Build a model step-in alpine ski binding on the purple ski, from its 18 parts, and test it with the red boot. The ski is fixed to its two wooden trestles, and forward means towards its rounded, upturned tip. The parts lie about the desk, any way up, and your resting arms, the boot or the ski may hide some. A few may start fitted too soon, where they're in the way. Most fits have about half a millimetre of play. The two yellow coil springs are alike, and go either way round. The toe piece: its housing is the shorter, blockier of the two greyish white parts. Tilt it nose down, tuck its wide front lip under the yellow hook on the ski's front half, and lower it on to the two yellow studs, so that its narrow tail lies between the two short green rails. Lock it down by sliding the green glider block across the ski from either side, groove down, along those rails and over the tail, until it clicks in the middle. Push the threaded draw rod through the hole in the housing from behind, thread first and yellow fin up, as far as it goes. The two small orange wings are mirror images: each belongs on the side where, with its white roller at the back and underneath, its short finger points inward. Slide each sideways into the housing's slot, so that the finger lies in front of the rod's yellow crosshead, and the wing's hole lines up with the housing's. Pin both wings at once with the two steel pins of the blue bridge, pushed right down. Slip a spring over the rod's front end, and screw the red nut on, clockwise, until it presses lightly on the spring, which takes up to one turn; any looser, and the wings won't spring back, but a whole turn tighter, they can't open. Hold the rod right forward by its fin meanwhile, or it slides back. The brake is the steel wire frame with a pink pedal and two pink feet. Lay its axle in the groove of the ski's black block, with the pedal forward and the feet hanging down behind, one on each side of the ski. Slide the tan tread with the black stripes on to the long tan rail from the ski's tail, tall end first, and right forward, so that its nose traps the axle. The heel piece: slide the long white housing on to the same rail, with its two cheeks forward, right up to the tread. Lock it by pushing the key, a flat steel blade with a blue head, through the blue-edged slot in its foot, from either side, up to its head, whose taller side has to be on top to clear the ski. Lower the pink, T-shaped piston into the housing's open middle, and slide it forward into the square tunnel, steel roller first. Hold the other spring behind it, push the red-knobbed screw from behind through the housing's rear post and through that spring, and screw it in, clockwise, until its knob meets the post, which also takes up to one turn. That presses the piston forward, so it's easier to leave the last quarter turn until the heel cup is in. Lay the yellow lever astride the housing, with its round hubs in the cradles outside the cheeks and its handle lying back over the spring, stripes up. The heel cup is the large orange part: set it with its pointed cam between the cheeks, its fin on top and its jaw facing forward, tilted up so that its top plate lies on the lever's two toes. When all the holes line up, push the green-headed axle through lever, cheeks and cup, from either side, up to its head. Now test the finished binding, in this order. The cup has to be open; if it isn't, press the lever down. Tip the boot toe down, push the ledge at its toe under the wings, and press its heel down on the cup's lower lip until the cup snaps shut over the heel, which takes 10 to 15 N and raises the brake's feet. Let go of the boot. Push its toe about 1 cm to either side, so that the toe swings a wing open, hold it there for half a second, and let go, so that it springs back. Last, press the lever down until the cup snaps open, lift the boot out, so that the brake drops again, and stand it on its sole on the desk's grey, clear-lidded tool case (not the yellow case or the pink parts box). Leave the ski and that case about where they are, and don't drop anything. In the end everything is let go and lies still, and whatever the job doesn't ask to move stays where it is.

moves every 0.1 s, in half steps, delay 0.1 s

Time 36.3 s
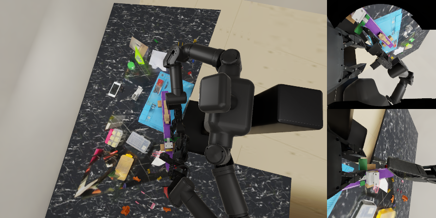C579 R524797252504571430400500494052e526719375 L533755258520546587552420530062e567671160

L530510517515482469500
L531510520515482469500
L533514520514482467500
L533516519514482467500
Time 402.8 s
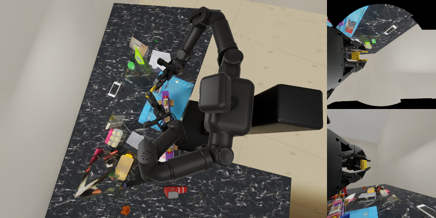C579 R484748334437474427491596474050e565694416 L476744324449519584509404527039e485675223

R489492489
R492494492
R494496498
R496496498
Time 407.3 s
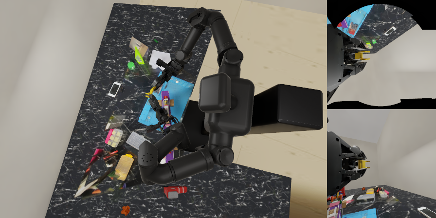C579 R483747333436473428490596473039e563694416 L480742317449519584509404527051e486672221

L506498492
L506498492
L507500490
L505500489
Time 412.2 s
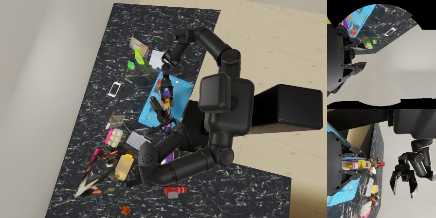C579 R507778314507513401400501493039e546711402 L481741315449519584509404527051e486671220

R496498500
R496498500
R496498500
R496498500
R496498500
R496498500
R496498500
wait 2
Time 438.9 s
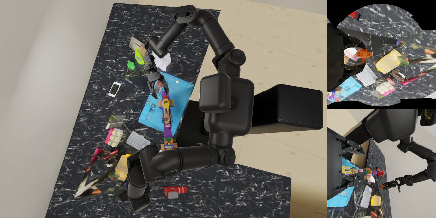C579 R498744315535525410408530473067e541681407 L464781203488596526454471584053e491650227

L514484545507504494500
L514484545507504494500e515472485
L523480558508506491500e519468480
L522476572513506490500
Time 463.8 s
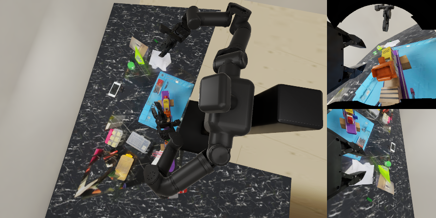C579 R493774414443581487511524597060e607700414 L483779314462541583469579447065e496700198

R491516551501522494500
R489520561501526494500
R491518551502522496500
R494522550502522494500
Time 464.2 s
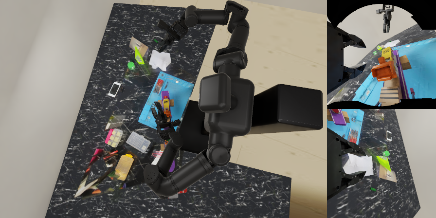C579 R492778425445583497528522593060e603698415 L483779314462541583469579447065e496700198

R491528557501526494500
R491524553501522494500
R493530551501522494500
R491536557501524494500e456472512
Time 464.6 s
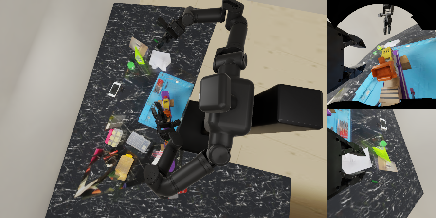C579 R490783435449586506545521587060e597694417 L483779314462541583469579447065e496700198

R497538553501522492500e451468512
R495518533502512496500
R493520538503514497500
R490536548502520496500
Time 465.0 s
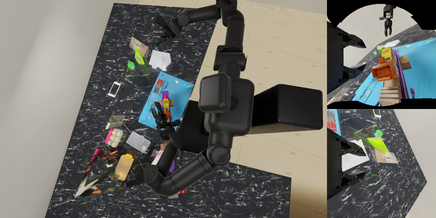C579 R491790445455588514557516581060e590694418 L483779314462541583469579447065e496700198

R484542539499520497500
R480522526499514502500
R483520519497512501500
R492524525499512497500
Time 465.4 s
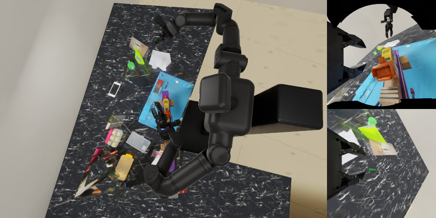C579 R490797452459589519566515574060e587705416 L483779314462541583469579447065e496700198

R491522520501510498500
R491516516500508500500
R493514512500508500500
R493512510
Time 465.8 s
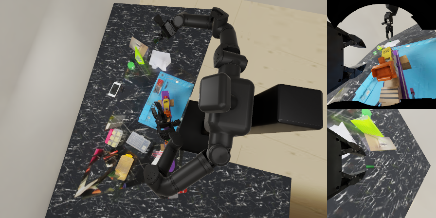C579 R489801456462590522571513569060e583710414 L483779314462541583469579447065e496700198

R493510506498504499500
R494508504
R493506506500504500500
R494508504
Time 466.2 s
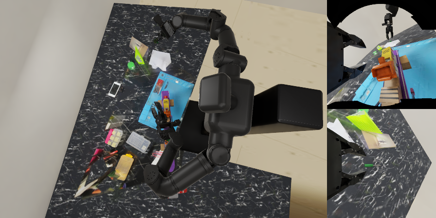C579 R489803458463590523573513567060e581712413 L483779314462541583469579447065e496700198

R494508504500504500500
R494504504
R496502500
R496500498
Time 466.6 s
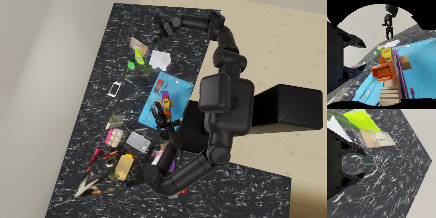C579 R489804459464590524574512566060e579713413 L483779314462541583469579447065e496700198

R496500498
R496500498
R496500498
R495500496
R497500497
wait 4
R493512501499500502476
R490522504501500503476
R491524505502500501482
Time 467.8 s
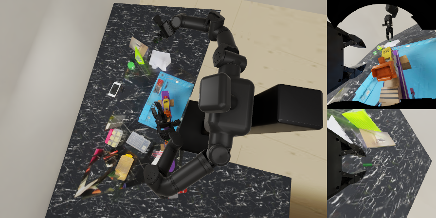C579 R488807460463590524574513566042e578714412 L483779314462541583469579447065e496700198

R491518505500500500493
R491512505
R493506501
R496506500
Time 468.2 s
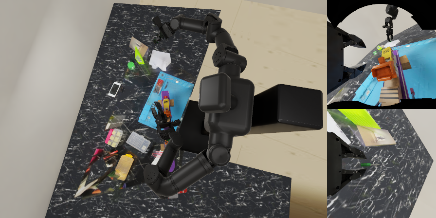C579 R486809460463590524574513566037e575716411 L483779314462541583469579447065e496700198

R495510502
R495512502
R493512501
R496508500
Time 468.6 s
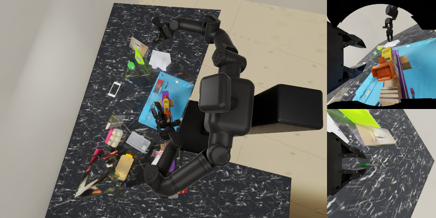C579 R485812461463590524574513566037e574717410 L483779314462541583469579447065e496700198

hold
hold
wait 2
R500500500500500500494
R500500500500500500494
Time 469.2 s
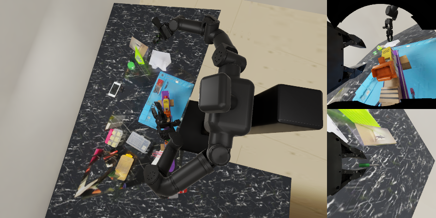C579 R485812461463590524574513566035e573717410 L483779314462541583469579447065e496700198

R500500500500500500488
R501500498500500500488
R501500498500500500488
R500500500500500500488
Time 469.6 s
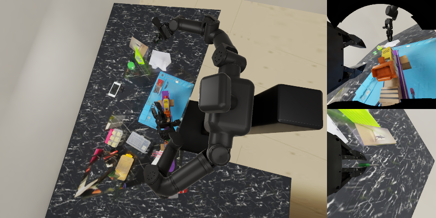C579 R485812461463590524574513566022e573717410 L483779314462541583469579447065e496700198

R500500500499500502488
R500500500499500502490
R502500501500500500492
R502500501500500500495
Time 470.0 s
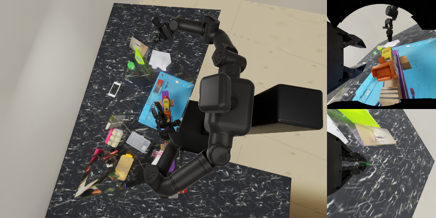C579 R485812461462589524574513566014e573717410 L483779314462541583469579447065e496700198

R502500501500500500495
R502500501500500500504
hold
hold
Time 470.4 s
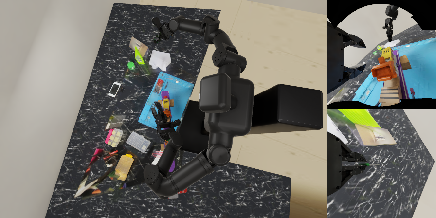C579 R485812461462589524574514566014e574716410 L483779314462541583469579447065e496700198

hold
R503464493
R507428483497498501500
R510412461494492504500
R521418440491488505500
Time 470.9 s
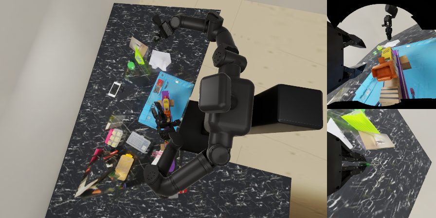C579 R486800456461590520572517567014e581710413 L483779314462541583469579447065e496700198

R528428425491486505500
R533432423492488503500
R531450426491488501500e551444509
R532468435492488499500e546496494
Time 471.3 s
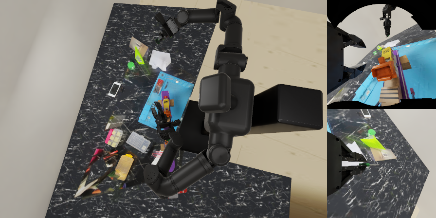C579 R490785440455589510565525572014e593699417 L483779314462541583469579447065e496700198

R528472440490492504500
R513480464494496504500
R511482463494494504500
R515476443491492505500
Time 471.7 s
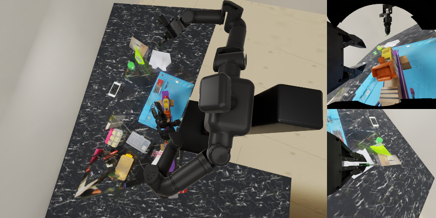C579 R494781430454589503561530574014e600701415 L483779314462541583469579447065e496700198

R519474434489492506500
R511484459494494504500
R510484461494494504500
R517480444491492505500
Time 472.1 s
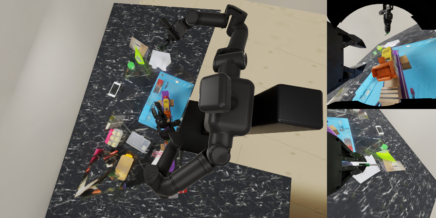C579 R497777420451587495556536575014e606705412 L483779314462541583469579447065e496700198

R520478432490490504500
R513486460494494504500
R512488462494494504500
R517486444491492505500
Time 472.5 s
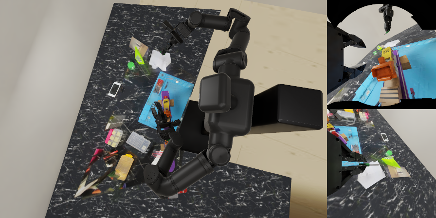C579 R500774409449585487551542575014e611708409 L483779314462541583469579447065e496700198

R521482431490490504500
R514488458494496504500
R511490459494494504500
R517490444491492505500
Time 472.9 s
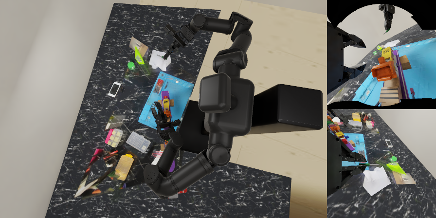C579 R504772398448583480546547575014e615711406 L483779314462541583469579447065e496700198

R521486431489490506500
R514492456492494503500
R512492457494494504500
R516490442491492505500
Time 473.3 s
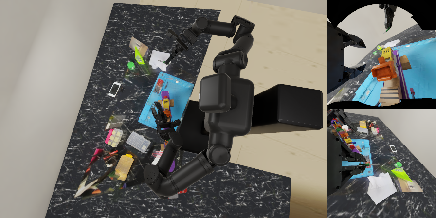C579 R507770387447580472540553575014e619714403 L483779314462541583469579447065e496700198

R522492429490490504500
R514494458492494503500
R514496456492494503500
R519496441491492505500
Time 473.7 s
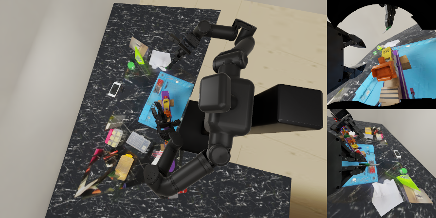C579 R510768376446576464534559573014e622716399 L483779314462541583469579447065e496700198

R522498427490490504500
R514500456492494503500
R514500456494492504500
R518500442491492505500
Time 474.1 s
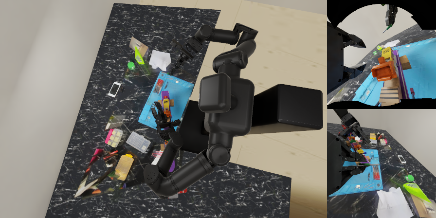C579 R513768365446572457528564572014e625719395 L483779314462541583469579447065e496700198

R522500427490490504500
R515502454493494501500
R513504453492492503500
R517506440491490505500
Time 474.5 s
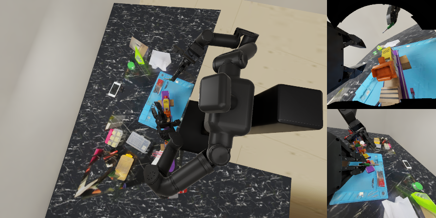C579 R517769353448568449522569569014e627721391 L483779314462541583469579447065e496700198

R520504428489490506500
R512500455492494503500
R512504455492494503500
R516508442491492505500
